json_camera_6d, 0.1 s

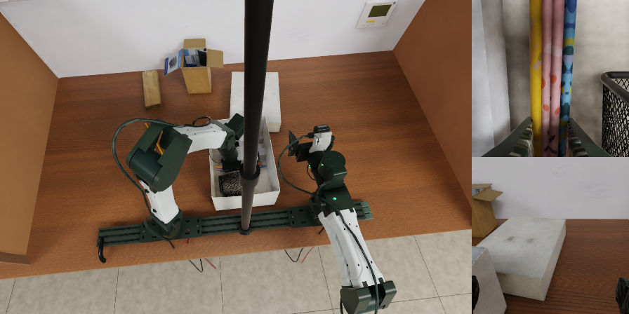R 224 -81 827, -21 -83 52, 98 -16 13, 93. L 2 33 947, 23 44 87, 9 88 -47, 25. Camera 890, -2 -46 -89
{"right": {"position": [0.224, -0.081, 0.827], "rotation": [0.019, -0.535, -0.845, 0.978, -0.163, 0.126], "gripper": 0.093}, "left": {"position": [0.002, 0.033, 0.947], "rotation": [0.968, -0.186, -0.168, 0.088, 0.880, -0.467], "gripper": 0.025}}

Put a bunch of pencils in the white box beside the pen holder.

{"right": {"position": [0.224, -0.081, 0.827], "rotation": [0.020, -0.535, -0.845, 0.979, -0.163, 0.126], "gripper": 0.093}, "left": {"position": [-0.001, 0.031, 0.949], "rotation": [0.970, -0.193, -0.148, 0.106, 0.883, -0.457], "gripper": 0.018}}
